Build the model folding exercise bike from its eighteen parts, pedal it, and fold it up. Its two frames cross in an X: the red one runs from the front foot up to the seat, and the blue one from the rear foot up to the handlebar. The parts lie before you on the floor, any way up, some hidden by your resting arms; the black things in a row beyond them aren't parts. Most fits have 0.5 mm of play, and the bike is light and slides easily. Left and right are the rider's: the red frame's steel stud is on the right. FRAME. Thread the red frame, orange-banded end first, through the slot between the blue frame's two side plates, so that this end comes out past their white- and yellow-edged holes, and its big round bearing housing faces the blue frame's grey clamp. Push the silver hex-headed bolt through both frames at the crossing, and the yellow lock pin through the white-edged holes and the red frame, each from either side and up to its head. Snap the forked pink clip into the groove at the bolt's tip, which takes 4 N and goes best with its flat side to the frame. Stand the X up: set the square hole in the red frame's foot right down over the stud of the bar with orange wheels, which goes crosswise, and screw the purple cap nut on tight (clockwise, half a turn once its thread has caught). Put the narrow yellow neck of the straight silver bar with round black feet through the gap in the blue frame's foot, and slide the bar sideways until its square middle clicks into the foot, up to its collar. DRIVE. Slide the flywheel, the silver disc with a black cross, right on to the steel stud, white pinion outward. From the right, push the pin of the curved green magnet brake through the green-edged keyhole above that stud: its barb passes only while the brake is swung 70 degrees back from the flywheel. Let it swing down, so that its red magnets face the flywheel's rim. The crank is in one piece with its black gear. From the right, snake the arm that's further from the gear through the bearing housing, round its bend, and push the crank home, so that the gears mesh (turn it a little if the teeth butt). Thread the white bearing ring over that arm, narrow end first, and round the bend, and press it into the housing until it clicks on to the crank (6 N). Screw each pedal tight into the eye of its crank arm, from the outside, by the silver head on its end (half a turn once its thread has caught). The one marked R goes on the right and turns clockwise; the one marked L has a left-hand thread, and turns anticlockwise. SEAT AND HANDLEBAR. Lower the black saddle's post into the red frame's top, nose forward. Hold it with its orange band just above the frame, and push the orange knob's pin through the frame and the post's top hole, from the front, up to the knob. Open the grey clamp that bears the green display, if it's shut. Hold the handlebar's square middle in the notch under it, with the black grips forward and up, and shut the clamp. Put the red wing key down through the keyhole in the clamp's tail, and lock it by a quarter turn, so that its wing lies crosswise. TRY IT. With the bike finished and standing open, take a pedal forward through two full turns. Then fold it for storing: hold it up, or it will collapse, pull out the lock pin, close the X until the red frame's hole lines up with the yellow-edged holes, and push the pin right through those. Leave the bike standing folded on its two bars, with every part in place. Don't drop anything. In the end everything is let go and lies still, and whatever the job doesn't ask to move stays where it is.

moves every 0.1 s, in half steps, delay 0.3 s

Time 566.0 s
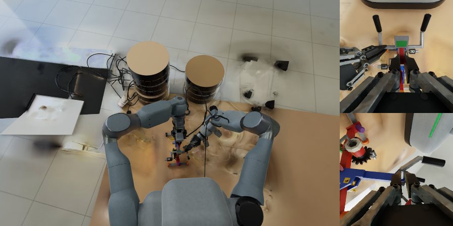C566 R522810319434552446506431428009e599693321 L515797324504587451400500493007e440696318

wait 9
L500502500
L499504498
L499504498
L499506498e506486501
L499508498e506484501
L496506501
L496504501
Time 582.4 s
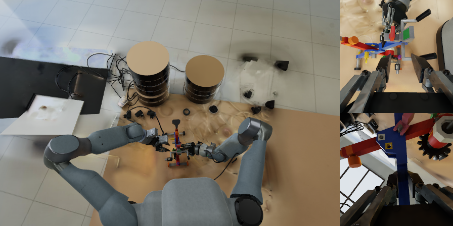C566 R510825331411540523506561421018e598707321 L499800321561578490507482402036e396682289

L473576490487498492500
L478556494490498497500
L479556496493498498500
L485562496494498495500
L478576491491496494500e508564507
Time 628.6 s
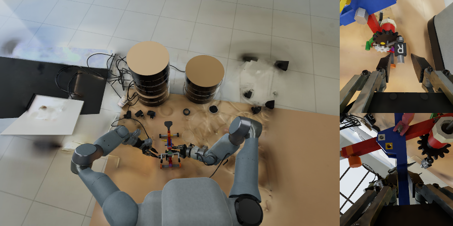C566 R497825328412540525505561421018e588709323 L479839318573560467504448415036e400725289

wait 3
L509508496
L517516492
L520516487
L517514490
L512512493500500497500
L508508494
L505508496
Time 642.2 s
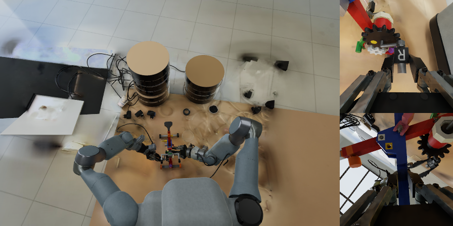C566 R497825327412540525505561421018e589709323 L485846311574560468504449414025e401729288

R501500504 L502530499
R499500506 L501530504
R501500504 L500530507
R501500504 L500530513
R501500504 L499528518
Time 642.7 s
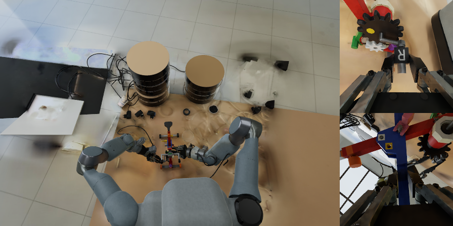C566 R497825327412540525505561421018e589709323 L486852309574559467504448415025e404733289

R501500504 L500528523
R501500504 L499526528
R501500504 L500524533
R501500504 L499520536
R501500504 L499518538
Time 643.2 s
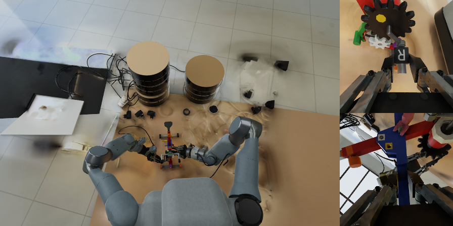C566 R497825327412540525505561421018e589709323 L486858311574558466502447415025e409738290

R501500504 L498514541
R501500504 L498510544
R500500503 L498506544504496502490
L499506548505494504490
L498502551505494504490
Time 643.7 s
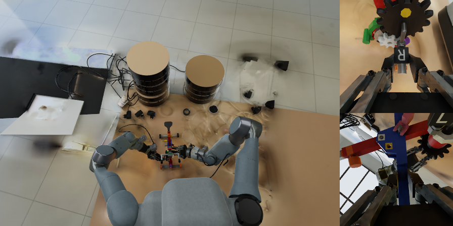C566 R497825327412540525505561421018e589709323 L486861315573558464501446416025e415742292

R498500494 L498500554507494502490
R497500490 L498498557507494502490
R498502487 L499494558507492502490
R497502482 L497488560507492502490
R496502481 L498482561507492502490
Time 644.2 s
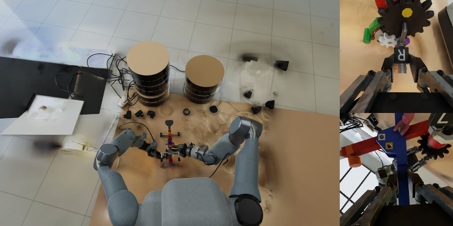C566 R497825330412540527504562422018e589709323 L486861318573558463500446416025e418744294

R496502481 L500476560506492501490
R496504481 L501468554506494501490
R497504480 L502462556507494500490
R498504477496496498490 L506456555508494497490
R496506475496496498490 L512452549506494495490
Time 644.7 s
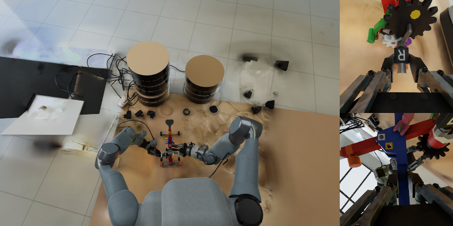C566 R497825331412539528503563422018e589708323 L485860322572559463502445416025e419743295

R497508472493494498490 L515448544506496495490
R497510470493494498490 L520444540507496492490
R496512468496494498490 L526440538507496492490
R496512465496494498490 L530438533507496492490
R496514465496494498490 L534436529507496490490
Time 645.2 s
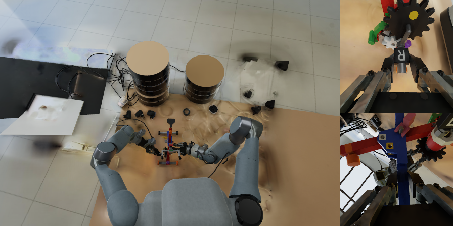C566 R497823333412539529502563422019e589708323 L481857323570562464504446416026e415739295

R498516464495494496490 L538436524506498488490
R498516464495494496490 L542434519503500488490
R499518466495494496490 L544434515503500488490
R500520470495494496490 L543440510506500488490
R505506496 L492492489502496503491e473490480
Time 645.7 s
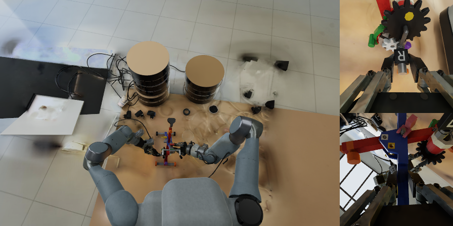C566 R497823332412538529502563422020e589708323 L479852322569563466507447416026e409733293

R505502504 L484500482e473494478
R506500505 L500500500500500500500
R506500505 L500500500
R505502504 L495504506
R505502504 L489506508
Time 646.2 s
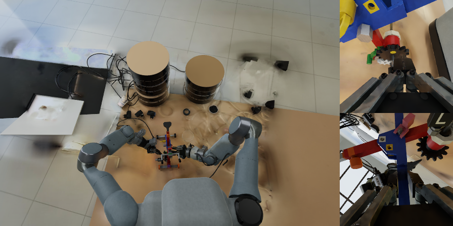C566 R496825327412540524505561421018e588709323 L487841319574558465501447415000e404729291

R504500505 L485508514501496504500
R504500505 L485508514501496504500
R506502505 L486510515501496504500
R506502505 L488510514504496505500
R504500505 L487510512504496505500
R504500505 L487508510
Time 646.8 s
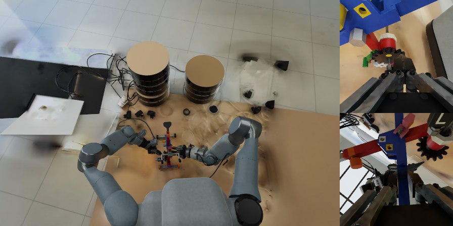C566 R496825327412540524505561421018e588709323 L488841318574556464500447415000e405730291

R505502504 L487508512
R505502504 L487508512
R504500505 L487508512
R504500505 L486508515
R502502503 L458510511512496506500
R500502503500502497490 L429510506523494508500
R497502502501502494490 L432516499532492509538
R493502500501500494490 L454522495536494508538
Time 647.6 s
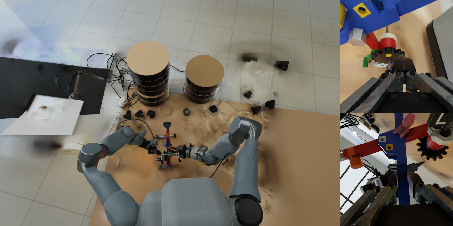C566 R496825327412540524505561421018e588709324 L488841318574557466500448414000e403729290

R494502502501500494490 L466522491538496507530
R494502502 L462524493538494507510
Re510498497 L460526490538494507500
Re515500496 L462526489538494507500
R504500502 L481528494524494505500
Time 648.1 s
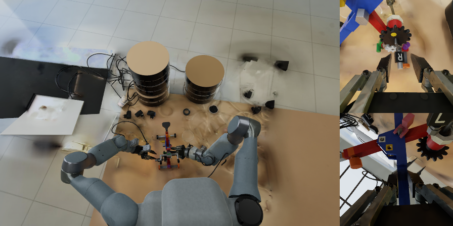C566 R494825327413543525507560421018e587707324 L476845317572568488506477403036e391723279

R504500502 L499528498508496504500
R502500503 L504526509505498504500
R502500503 L500524513505496504500e506518498
R502500503 L494524512505496504500e504516495
R502500503 L492522513505496504500
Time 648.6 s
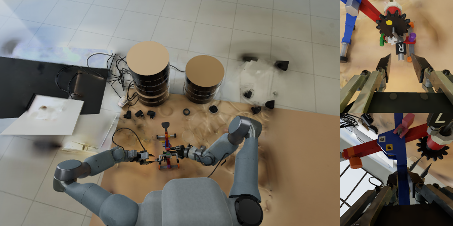C566 R494825327413543524508561421018e588708324 L473850314571571504508498400037e386722271

R502500503 L492520513505498504500
R502500503 L492518513505498504500
L491518514505496504500
L488514514504496505500
L487510512
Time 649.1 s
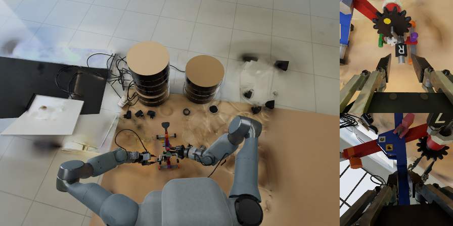C566 R494825327413543525508561421018e588708324 L476853314571570506508500400037e388725271

L485508514
L487506512
L487506512
L490504510
L490504510
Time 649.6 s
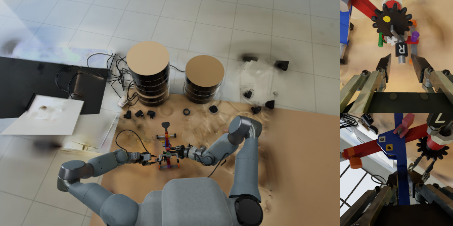C566 R494825327413543525508561421018e588708324 L476855314570571507509501400037e388726271

L490504510
L492504506
L494502505
L497502502
hold
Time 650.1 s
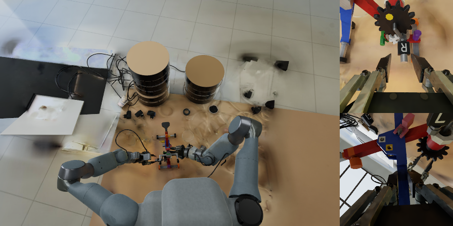C566 R494825327413543525508561421018e588708324 L475855315570571508510502401037e388726271

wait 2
L507500492510500500500
L517498482520500497500
L525506476511500494500
L522514483
L518514501
L514512502
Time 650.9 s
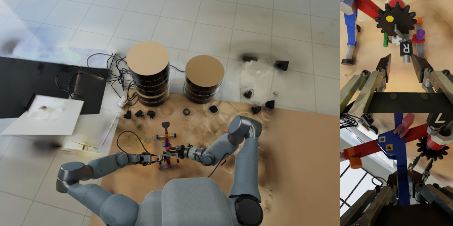C566 R494825327413543525508561421018e588708324 L476856315570570515510511401037e387726270

L511512502
L508508501
L508508501
L510510503
L508508501
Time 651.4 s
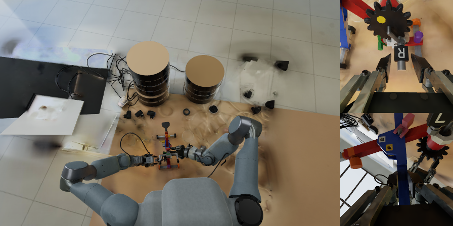C566 R494825327413543525508561421018e588708324 L480859314570569515510511401037e389729271

L506504501
hold
hold
L500502500500500500462
L500502500500500500462
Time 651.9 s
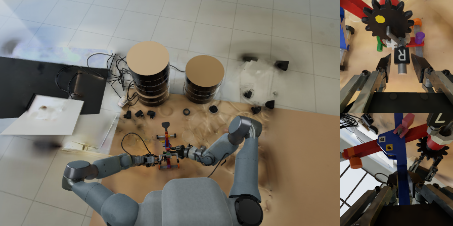C566 R494825327413543525508561421018e588708324 L482860315570569515510511401037e391731272

L502500499500500500475
L502500499500500500475
L502500499500500500475
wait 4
L500500503
L498500507
L498502514
L496502521
L497502522
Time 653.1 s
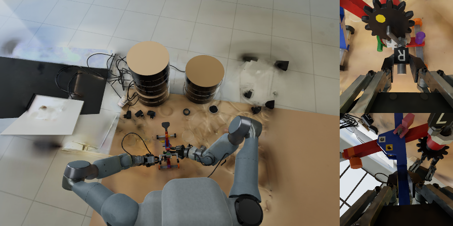C566 R494825327413543525508561421018e588708324 L482860315570570515510511401025e391731272

L500500523
L500498523
L501498522
L501496522
L501494522
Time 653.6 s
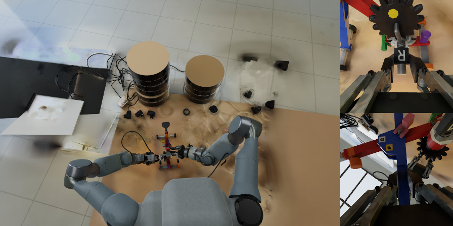C566 R494825327413543525508561421018e588708324 L482861318570570515510511401025e392732274

L500496517
L500494517
L502492516
L502492519
L502492516
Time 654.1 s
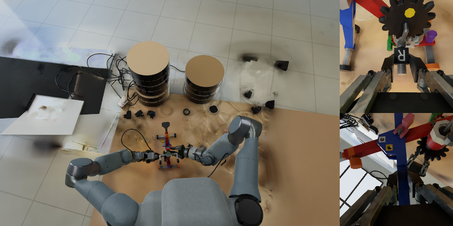C566 R494825327413543525508561421018e588708324 L481861322570570514510511401025e393732275

L501494512
L503496510
L503496508
L503496508
L503496508
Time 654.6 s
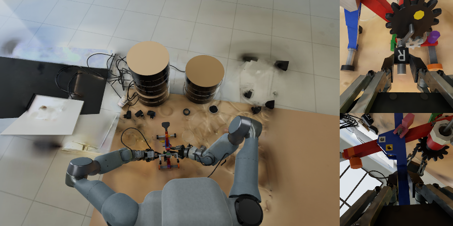C566 R494825327413543525508561421018e588708324 L481860323570570515510511401025e393732276

L502496506
L502496506
L503496508
L503496508
L502496506
L502496506
L503496508
L503496508
L503494510
L502492513
L502488519
L502484523
L502480523
L504476522
L504472519
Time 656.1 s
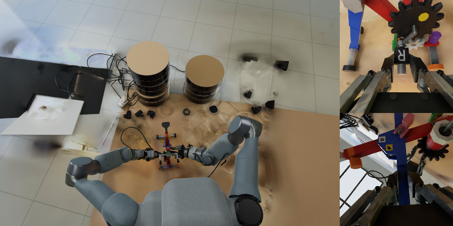C566 R494825327413543525508561421018e588708324 L481860325570570514510511401025e393731276

L505470516
L506470511
L506470508
L507470502
L506470498
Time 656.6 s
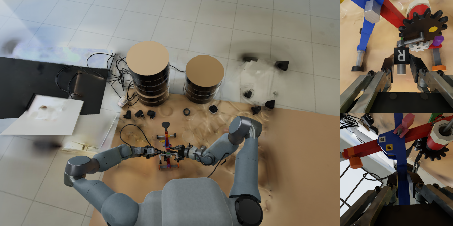C566 R494825327413543525508561421018e588708324 L481855328570570515510511401025e392729276

L508470494
L508472491
L508472487
L508474484
L507478480
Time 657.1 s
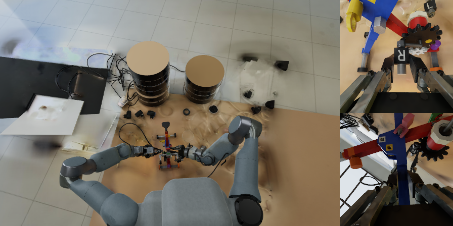C566 R494825327413543525508561421018e588708324 L481849328570570515511511401025e389725274

L508480477
L506482475
L508484474
L506488475
L506490475
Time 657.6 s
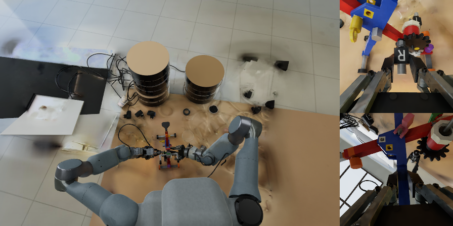C566 R494825327413543525508561421018e588708324 L481844325570570516511512401025e387722271

L506494475
L504494475
L504496475
L504498479
L505498486
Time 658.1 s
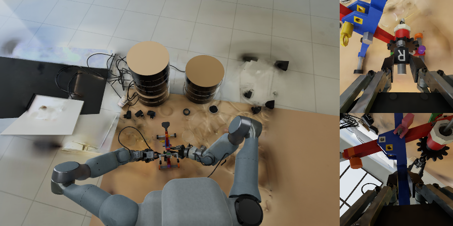C566 R494825327413543525508561421018e588708324 L482842319570570515510511401025e385720268

L502500486
L502500483
L502502483
L502502483
L502502483
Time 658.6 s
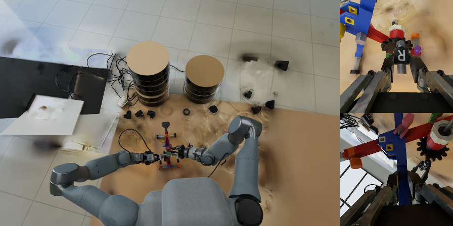C566 R494825327413543525508561421018e588708324 L482843316570570516510512401025e384720267

L502500486
L502500489
L500500490
L500500490
L501498492
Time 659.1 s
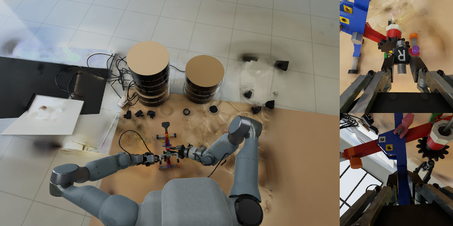C566 R494825327413543525508561421018e588708324 L483843314570570516511512401025e384720266

L501498492
L500500490
L500500490
L501498492
L501498492
L500500490
L500500490
L501498492
L502502489
L502504486
L503510480
L502512476
L502518476
L500520477
L500524480
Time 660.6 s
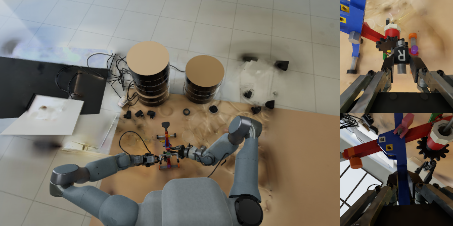C566 R494825327413543525508561421018e588708324 L483844313570570516511512401025e384721266

L500524483
L498526487
L498526491
L496526495
L496524501
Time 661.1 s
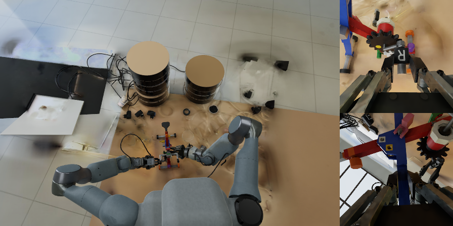C566 R494825327413543525508561421018e588708324 L483849310570569516511512401025e385723267

L494524505
L494524509
L492522513
L494520515
L494516515
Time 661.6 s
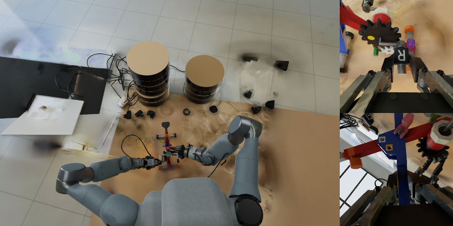C566 R494825327413543525508561421018e588708324 L483854310571569515510511401025e387727269

L495514516
L495510516
L495508516
L495506516
L496506518
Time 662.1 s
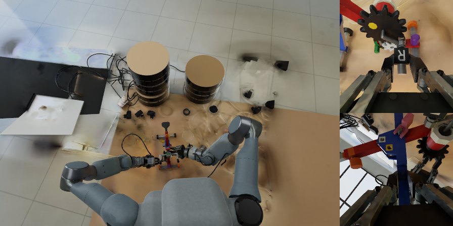C566 R494825327413543525508561421018e588708324 L482859313570569515510511401025e390730271

L496506518
L494504519
L496502518
L498502517
L498500511
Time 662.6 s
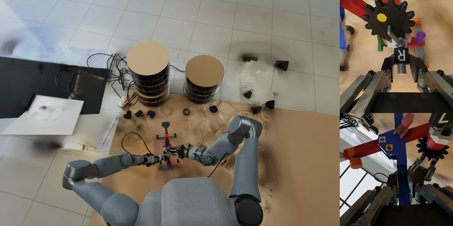C566 R494825327413543525508561421018e588708324 L482860316570570515510511401025e391731273

L498500507
L499498506
L499498506
L498498504
L498498504
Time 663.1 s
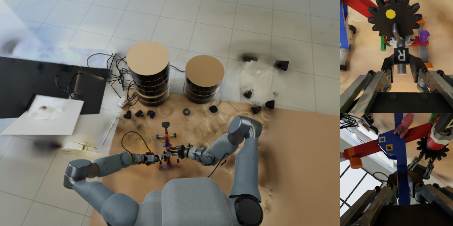C566 R494825327413543525508561421018e588708324 L482861318570570515510511401025e392732274

L499498506
L499498506
L498498504
L498498504
L499498506
L499498506
L498498504
L499500508
L501500512
L500500517
L502498519
L501496522
L501496522
L500496517
L500494517
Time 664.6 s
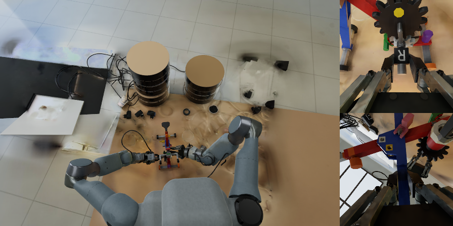C566 R494825327413543525508561421018e588708324 L482861320570570515510511401025e393732275

L502492519
L500492517
L502494516
L502494513
L502494513
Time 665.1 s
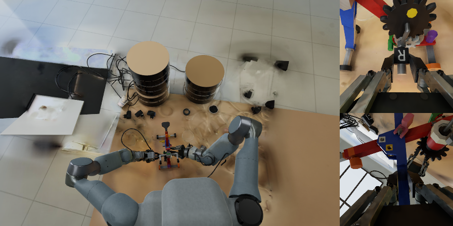C566 R494825327413543525508561421018e588708324 L481861322570570515510511401025e393732276

L503494510
L502494509
L502496509
L502496509
L503496508
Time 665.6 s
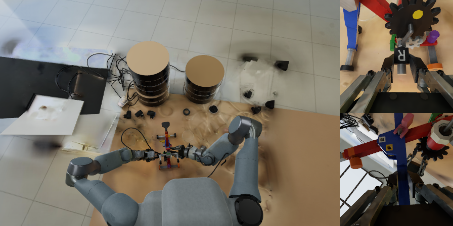C566 R494825327413543525508561421018e588708324 L481860323570570514510511401025e393732276

L503496508
L502496509
L502496509
L503496508
L503496508
L502496509
L502496509
L503492510
L504490515
L503486520
L502484523
L502478523
L502476523
L504472519
L505472516
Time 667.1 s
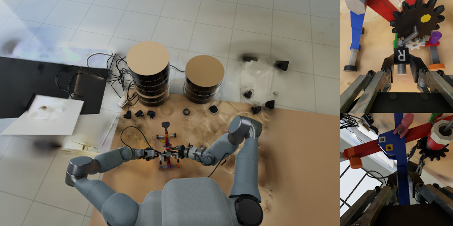C566 R494825327413543525508561421018e588708324 L481859326570570514510510401025e393731277

L507470512
L506470508
L505468504
L507468500
L508470494
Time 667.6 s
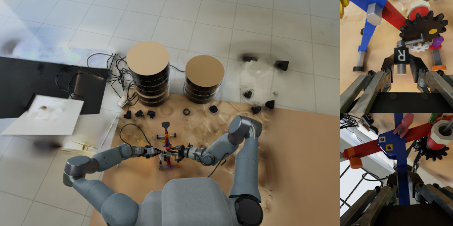C566 R494825327413543525508561421018e588708324 L481854328570570515510511401025e392728276

L508472491
L509474488
L508474484
L507476480
L509478478
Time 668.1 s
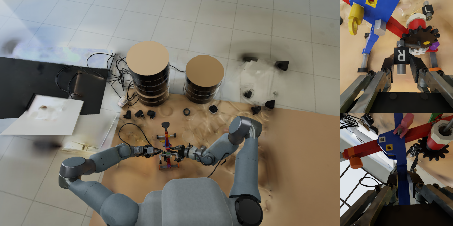C566 R494825327413543525508561421018e588708324 L481848328570570515511511401025e389724274

L508482477
L508486474
L508488474
L508490474
L505494474
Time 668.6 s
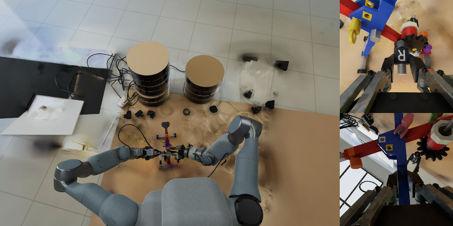C566 R494825327413543525508561421018e588708324 L482843324570570516511512401025e386721271

L505496474
L506498475
L506498478
L504498485
L504500485
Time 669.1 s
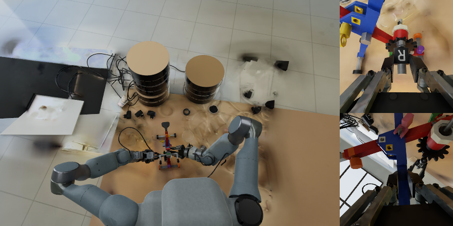C566 R494825327413543525508561421018e588708324 L482842318570570515510512401025e385720268

L504500485
L504500485
L502500486
L504500485
L503500488
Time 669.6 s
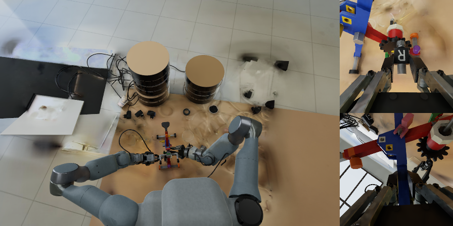C566 R494825327413543525508561421018e588708324 L482843315570570516511512401025e384720267

L502500489
L503498490
L503498490
L503498490
L503498490
